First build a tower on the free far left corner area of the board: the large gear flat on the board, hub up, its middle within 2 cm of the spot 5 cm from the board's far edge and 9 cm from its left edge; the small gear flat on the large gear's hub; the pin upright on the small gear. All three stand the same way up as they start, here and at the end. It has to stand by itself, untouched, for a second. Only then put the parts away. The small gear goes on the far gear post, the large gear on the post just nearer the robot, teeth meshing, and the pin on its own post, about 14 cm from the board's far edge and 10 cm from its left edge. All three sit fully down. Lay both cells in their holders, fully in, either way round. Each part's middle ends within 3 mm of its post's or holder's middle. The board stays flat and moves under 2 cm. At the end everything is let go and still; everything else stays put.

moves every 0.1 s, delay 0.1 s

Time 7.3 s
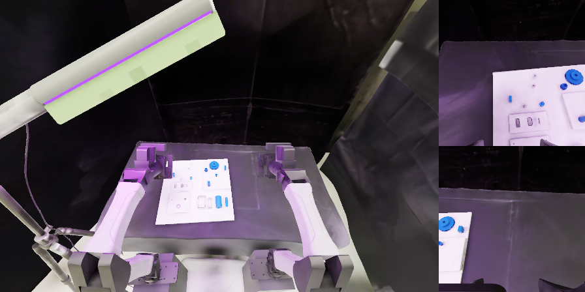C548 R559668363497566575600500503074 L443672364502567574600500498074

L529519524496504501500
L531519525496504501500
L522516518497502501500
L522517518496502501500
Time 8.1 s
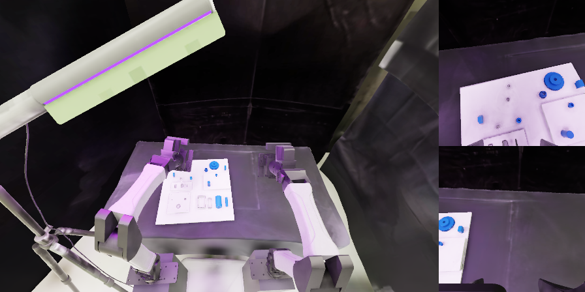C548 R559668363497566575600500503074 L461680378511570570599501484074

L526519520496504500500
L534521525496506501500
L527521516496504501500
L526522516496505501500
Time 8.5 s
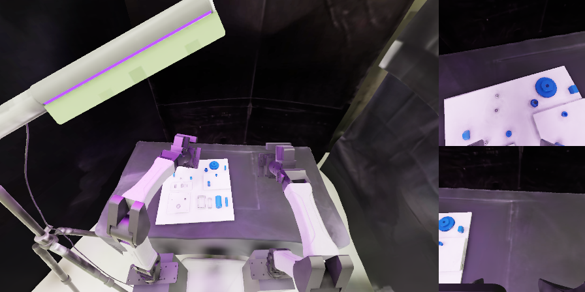C548 R559668363497566575600500503074 L469684385514572568598501479074

L527521519496505500500
L534523524496507500500
L527523515495506501500
L527526513494506501500
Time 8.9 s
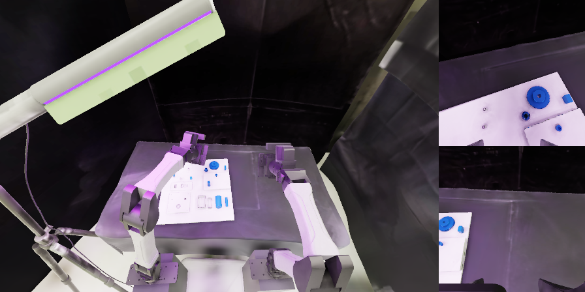C548 R559668363497566575600500503074 L478688393518572567597501474074

L529527515494506501500
L534530519495507501500
L527530510494507502500
L524532507493507502500
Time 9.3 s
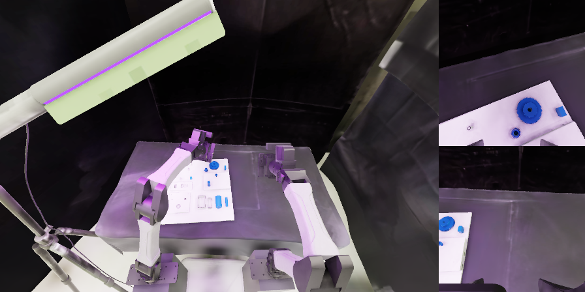C548 R559668363497566575600500503074 L486691399520572566595500470074

L521530508494506502500
L521530510495506501500
L519532505494505502500
L516531502494505502500
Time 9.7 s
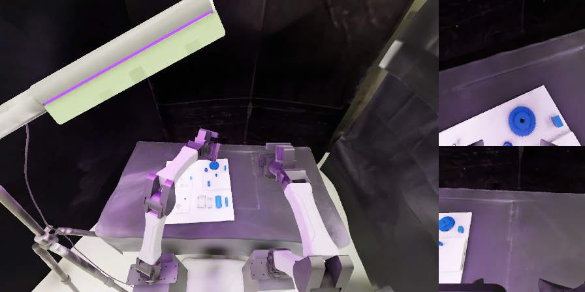C548 R559668363497566575600500503074 L492695404523573564594500466074

L512525499495504502500
L508524497495504502500
L507524497496503502500
L506526497495503502500
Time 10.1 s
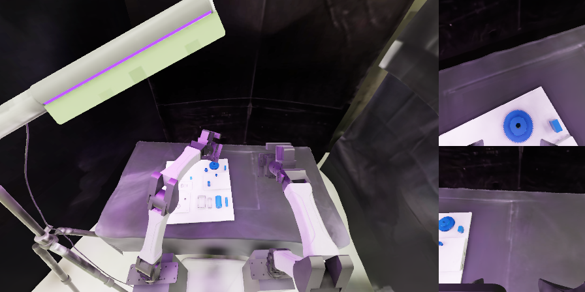C548 R559668363497566575600500503074 L494698405524574563593500464074

L507529497495503501500
L507530497496503501500
L507529497496503501500
L505530493494503502500
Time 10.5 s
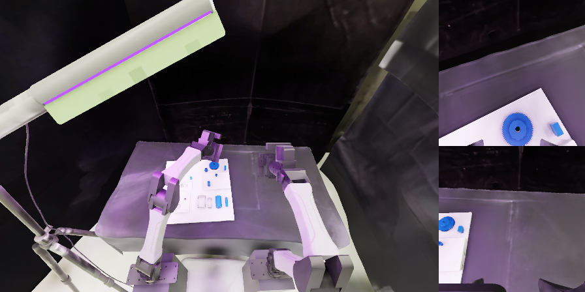C548 R559668363497566575600500503074 L495699407525573563593500464074

L503532491493503503500
L503531491493503503500
L503529491494502503500
L503529491494502503500
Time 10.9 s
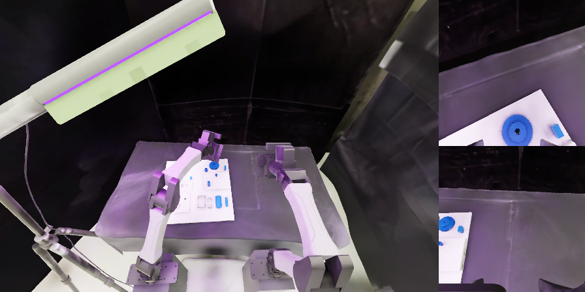C548 R559668363497566575600500503074 L495700407525573563593500463074

L503528491494502503500
L502527492494502502500
L500520494495501502500
L500509497
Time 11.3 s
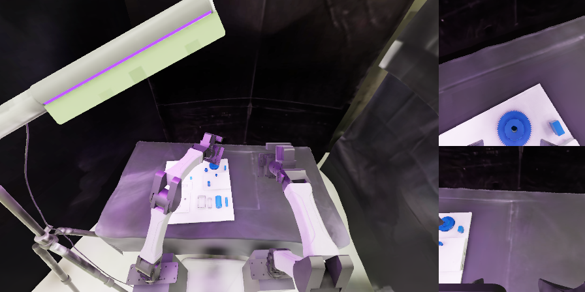C548 R559668363497566575600500503074 L496706405525576560592500462074

hold
L500497499
L500497499
L500497499
L500496500
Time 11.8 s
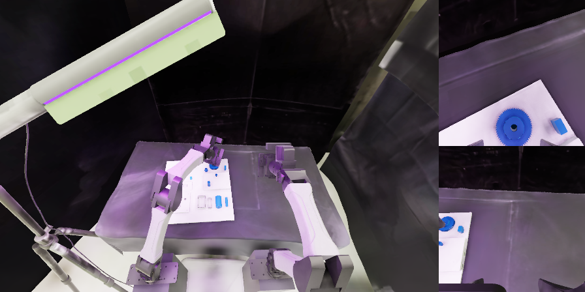C548 R559668363497566575600500503074 L496708405524577558592500462074

L500496500
L500496501
L500496501
L500496501
L500496501
L503499505502500499472
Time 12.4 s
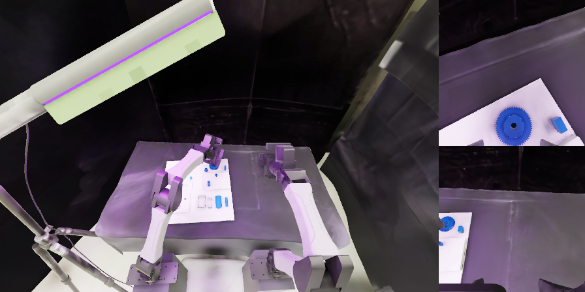C548 R559668363497566575600500503074 L496708404524578558592500462074

L506502508504501498472
L507506511504501498486
L507513510503501499508
L504516505
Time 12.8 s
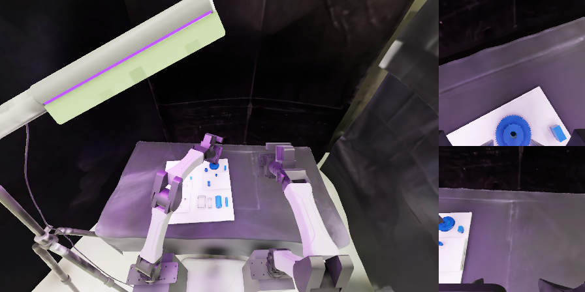C548 R559668363497566575600500503074 L498706407526574562592500461047

L503521503
L501523502
L501523502
L500525501497500501500
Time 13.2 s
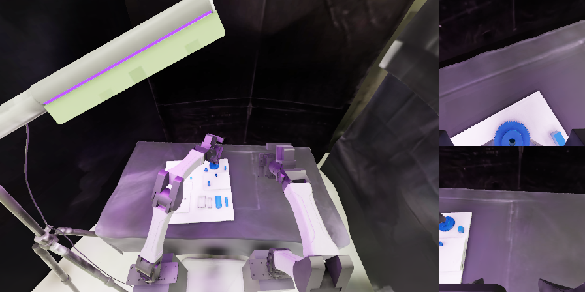C548 R559668363497566575600500503074 L499708409527573563592500461046

L500525500496500501500
L499523499496500501500
L499520499497500501500
L499517500
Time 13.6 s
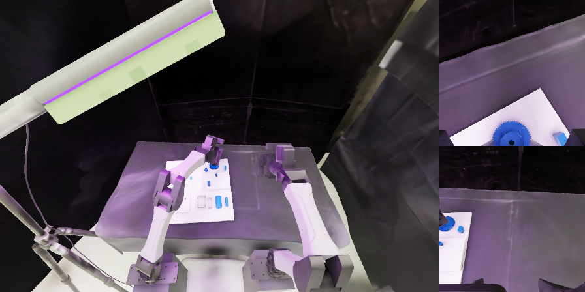C548 R559668363497566575600500503074 L499712409527574561592500461046

L499515500
L499515500
L499516499
L499516499
L499516499
L499516499
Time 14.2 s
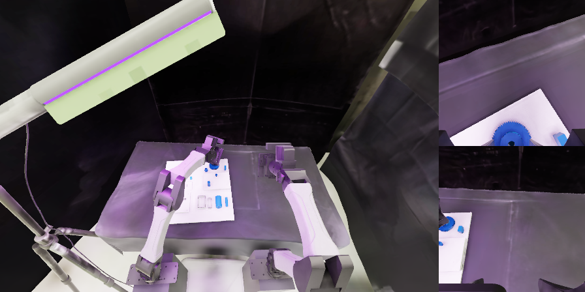C548 R559668363497566575600500503074 L499712409527574562592499461046

L498515498497500501500
L498511498
L499504500
hold
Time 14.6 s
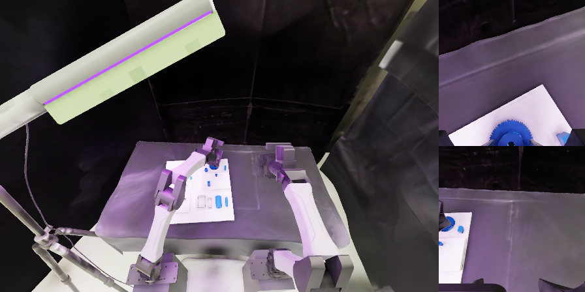C548 R559668363497566575600500503074 L499716408526576560592499461046

L499498501
L499498501
L499498501
L499498501
L500498501
L500498501
L500498501
L500498501
L500498501
L500498501500499500479
L500498501500499500479
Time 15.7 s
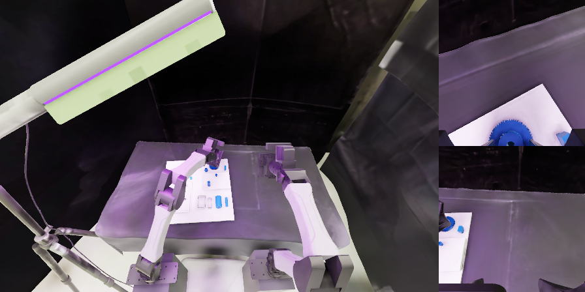C548 R559668363497566575600500503074 L499716408526576560592499460039

L500498501501500500492
L500498501501500500494
L500498501500500500494
L500498501500499500494
L501489502502499499504
L501481503504500499500
L499465503503498499500
L498449503503497499500
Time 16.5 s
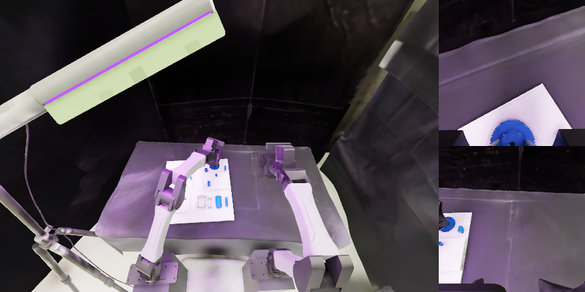C548 R559668363497566575600500503074 L499716408526577559592499460031

L483436505505494498500
L468431507506491497500
L455447503505489498500
L448457508507488498500
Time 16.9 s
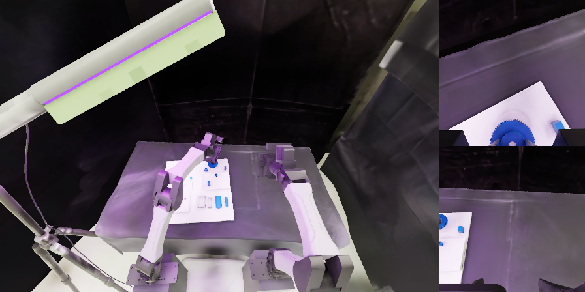C548 R559668363497566575600500503074 L495706406524578557593499463031

L447470504506488498500
L461483499503491499500
L463491495501492500500
L461492495501492500500
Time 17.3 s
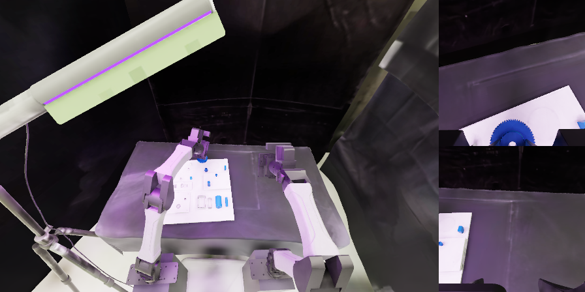C548 R559668363497566575600500503074 L480701409519576562596499472031

L454489495502491500500
L461483498504492499500
L461482498504493499500
L462484497504493499500
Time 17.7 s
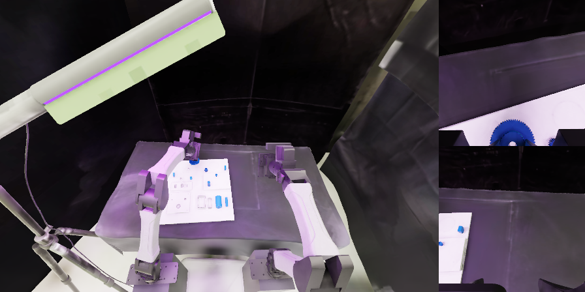C548 R559668363497566575600500503074 L468703408513578562598499480031

L457487496503493500500
L464488496503494500500
L469495496503495500500
L477500496503496500500
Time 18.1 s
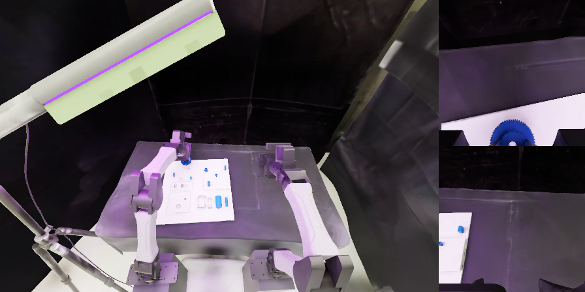C548 R559668363497566575600500503074 L455704408508577563599499489031

L480503494502497500500
L480502494502497500500
L483499496502497500500
L488497496503498500500
